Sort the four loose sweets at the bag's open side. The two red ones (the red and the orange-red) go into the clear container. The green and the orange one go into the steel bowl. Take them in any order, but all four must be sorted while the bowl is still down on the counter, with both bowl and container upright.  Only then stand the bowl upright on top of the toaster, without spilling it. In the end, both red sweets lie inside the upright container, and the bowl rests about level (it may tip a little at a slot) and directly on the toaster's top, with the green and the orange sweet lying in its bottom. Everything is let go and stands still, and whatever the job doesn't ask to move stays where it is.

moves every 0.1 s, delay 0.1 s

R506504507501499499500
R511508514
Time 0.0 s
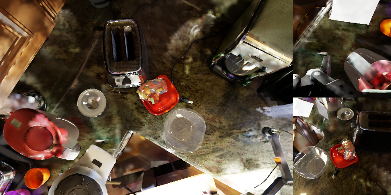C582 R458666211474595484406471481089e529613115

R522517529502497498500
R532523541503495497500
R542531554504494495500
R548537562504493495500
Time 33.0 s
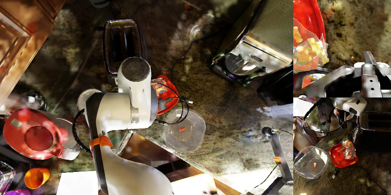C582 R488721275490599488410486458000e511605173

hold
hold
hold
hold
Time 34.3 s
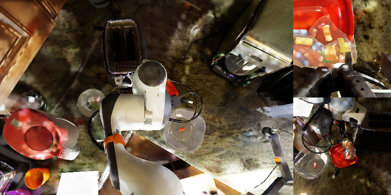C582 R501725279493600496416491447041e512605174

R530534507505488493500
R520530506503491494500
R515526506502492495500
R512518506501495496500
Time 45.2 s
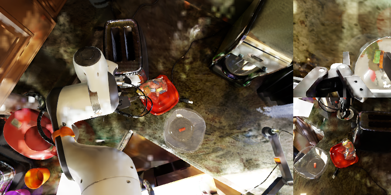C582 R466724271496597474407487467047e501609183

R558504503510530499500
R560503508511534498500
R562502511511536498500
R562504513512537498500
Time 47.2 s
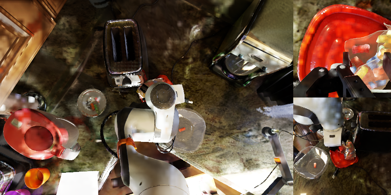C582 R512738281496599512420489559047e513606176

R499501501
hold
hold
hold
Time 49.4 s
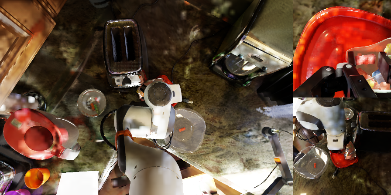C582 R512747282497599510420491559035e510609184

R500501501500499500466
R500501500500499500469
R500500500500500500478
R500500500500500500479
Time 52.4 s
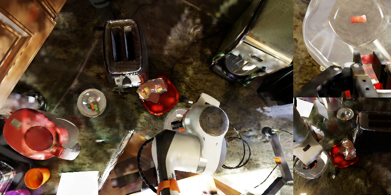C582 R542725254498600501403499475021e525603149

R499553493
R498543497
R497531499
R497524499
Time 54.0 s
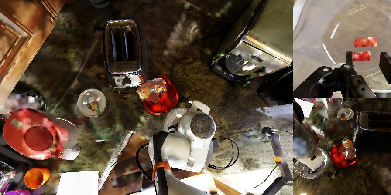C582 R542746252500600500404500472039e522603164

R499498499
R499498499
hold
hold
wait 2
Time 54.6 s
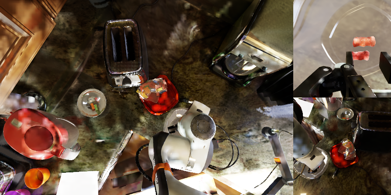C582 R542745251499600500404499472039e523603163

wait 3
R502490500
R502479501
R502459500
R503442500
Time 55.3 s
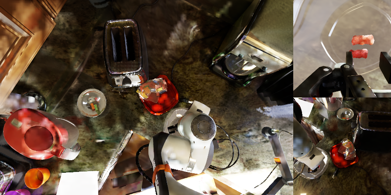C582 R541743252499600501404499472039e523603161

R496423503
R489412505
R465428512
R445448518
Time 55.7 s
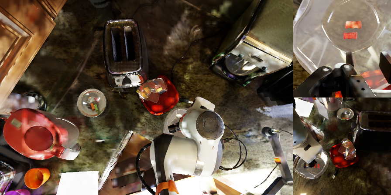C582 R538724253497600501404497471039e526603147

R428475524498502497500
R416493528497501498500
R412502532496502498500
R412506535496502498500
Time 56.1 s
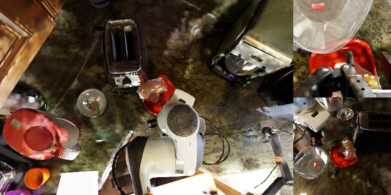C582 R518713258497600504405498470039e525603144

R413507538496502498500
R413508540496502498500
R415512540497503498500
R417515540497503498500
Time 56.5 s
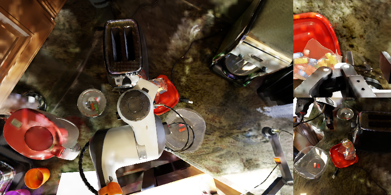C582 R495713265497600503405498470039e520602153

R427521536497503498500
R435524533497502499500
R448526529498502499500
R458525525498502499500
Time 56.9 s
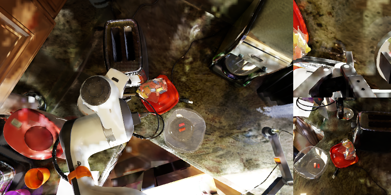C582 R474715272498600502405499470039e511603165

R467522520498502499500
R472519516
R479515512
R483512510
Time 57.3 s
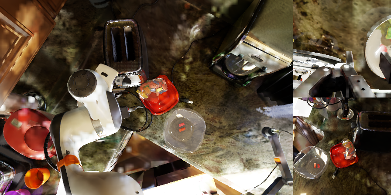C582 R465720277499600501405499470039e506605173

R487510508
R488509506
R489509505
R489509505
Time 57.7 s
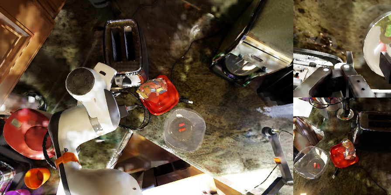C582 R463721278499600501405499470039e505606175

R490509505
R493507504
R496504503
hold
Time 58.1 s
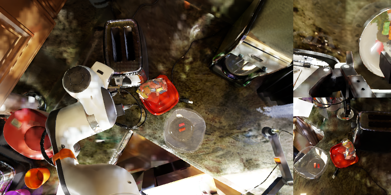C582 R461723279499600500404499471039e503607177

R501498500
R502497499
R502497498
R502498497
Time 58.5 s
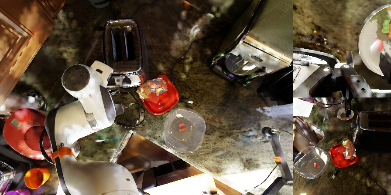C582 R460723280499600500404499472039e503607178

R502498497
R502498497
R502498497
R502498497
R502499497
R502499497
R502500497
R502501497
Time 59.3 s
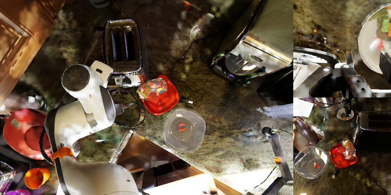C582 R460723280499600500404499472039e503607178

R502501497
R502501498
hold
hold
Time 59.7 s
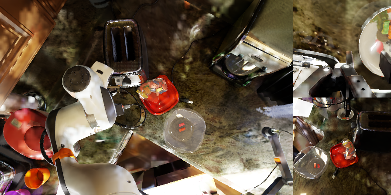C582 R461723279499600500404499472039e503607177

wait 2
R500508501
R500517501
R500526501
R499533503
R498535505
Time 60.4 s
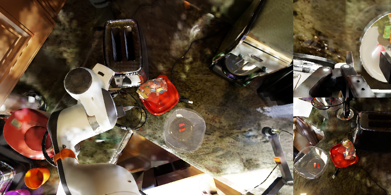C582 R461726277499600499404499472039e503607178

R497535506
R497530507
R497526508
R496521508
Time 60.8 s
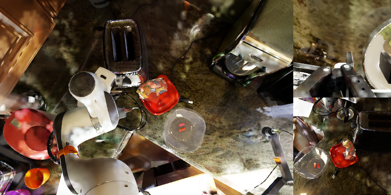C582 R462734277500600499404499472039e501608181

R496517507
R497513507
R497510506
R497507506
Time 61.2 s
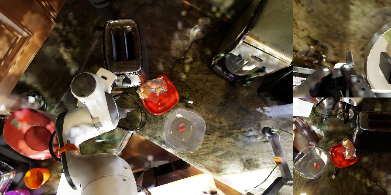C582 R462737277500600499404499473039e500609183

R497507506
R497506506501499501462
R497506506501499501462
R497506505501499501465
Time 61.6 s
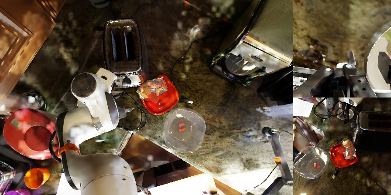C582 R461738278499600499404499473030e500610183

R498505504500499500476
R498503503500499500486
R499500502
R499501501
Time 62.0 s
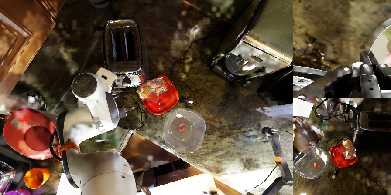C582 R461739278499600500404499472004e499610184

hold
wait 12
R501490499
R501480499
R502466500
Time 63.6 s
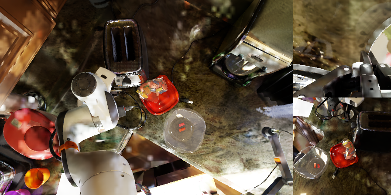C582 R461739279499600500404499472004e499610184

R502452502
R505434503
R508422503
R512410504
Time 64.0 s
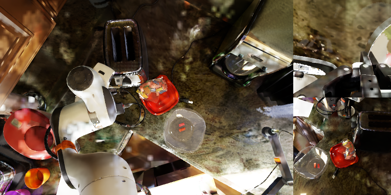C582 R460730280499600498404498472003e501609182

R515404504
R520403508
R524404511
R534414522
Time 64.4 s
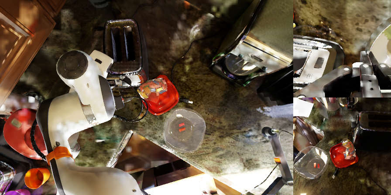C582 R462705283498600498404498473003e505606175

R543424531
R554446543
R561464552
R560483556
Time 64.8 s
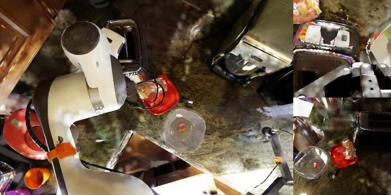C582 R475685291498600500404498472003e507606175

R556494558
R545502551
R536505544
R523509531
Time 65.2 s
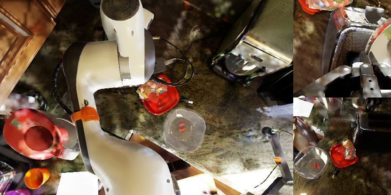C582 R492685306499600500404499473003e507610186

R514511522
R506510513
R503507509
R501503507503500501497
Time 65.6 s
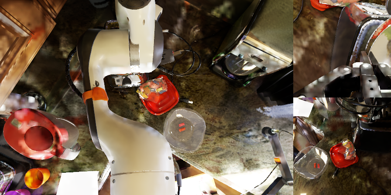C582 R497692312500600497404499472004e506614193

R501500506503500501497
R501501505503500501497
R501501505
R501501504
R502500504
R502500504
R502500504
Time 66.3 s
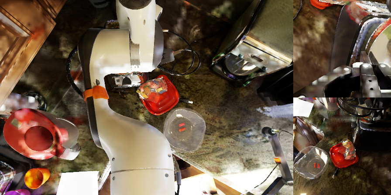C582 R497693313499600498404499472003e506614194

R502500503
R501500500
hold
R500500498
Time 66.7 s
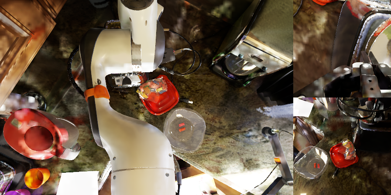C582 R498693314498600500404498472004e506614194

R500500497
R500500497
R500500497500500500528
R500500497500500500528
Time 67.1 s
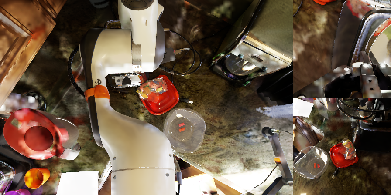C582 R498693314498600500404498472005e506614194

R499500497500500500525
R499496498500500500515
R498493499500500500505
R499493499
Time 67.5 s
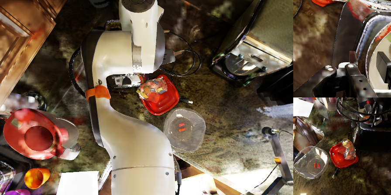C582 R498695314499600500404499472031e506614194

R499493499
R500495499
R500497499
hold
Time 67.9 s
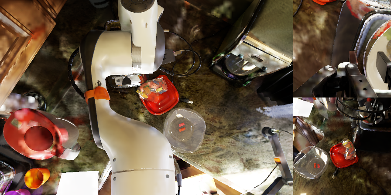C582 R497693314498600501404499472031e506614193

hold
hold
R500489499
R500478500
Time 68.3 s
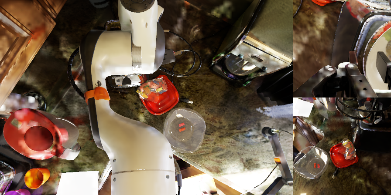C582 R498693313498600500404498472031e506613193

R502465496
R504457491
R508458477
R512463464
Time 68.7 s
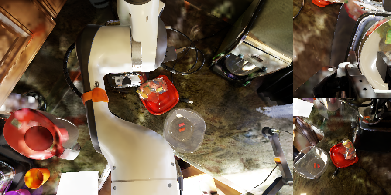C582 R498684312498600499404497472031e507612191

R513472461
R512481460
R509490465
R507495471
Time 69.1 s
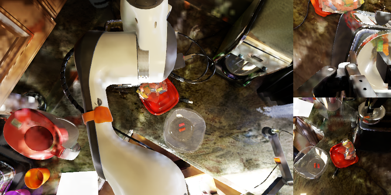C582 R501673303497600499404497472031e510608183

R505500480
R503503487
R502504492
R501504495
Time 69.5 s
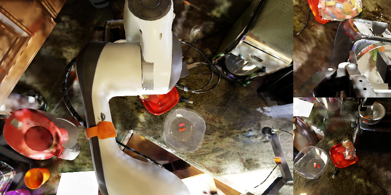C582 R502672298497600499404497471031e511606177

R501504497
R501503498
R501502498
hold
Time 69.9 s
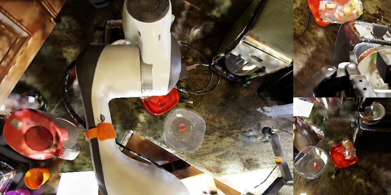C582 R502673297498600498404498471031e511606177

hold
hold
hold
hold
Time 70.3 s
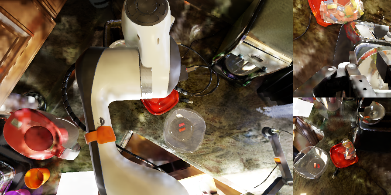C582 R502673296499600499404498472031e512606176

hold
hold
hold
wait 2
R501500501500500500540
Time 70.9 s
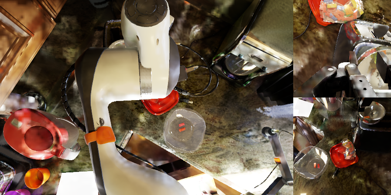C582 R502673296499600500404499472031e512606176

R501500501500500500540
R501500501500500500540
R501500501500500500540
R501500501500500500535
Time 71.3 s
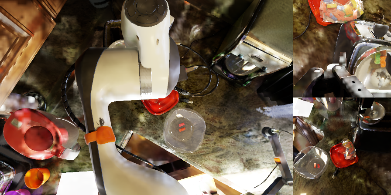C582 R502673296499600500404499472059e512606176

R501500501500500500525
R501500501500500500516
R501500501500500500506
hold
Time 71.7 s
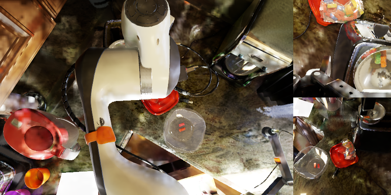C582 R502673297499600500404499472089e512606176

hold
hold
hold
hold
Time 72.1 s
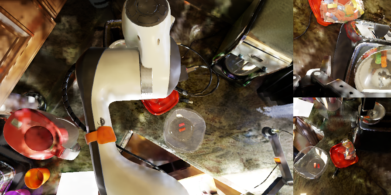C582 R502673297499600500404499473089e512606176

hold
hold
hold
hold
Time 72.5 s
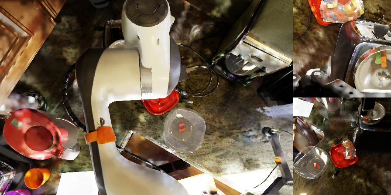C582 R502673297499600500404499472089e512606176

hold
hold
hold
hold
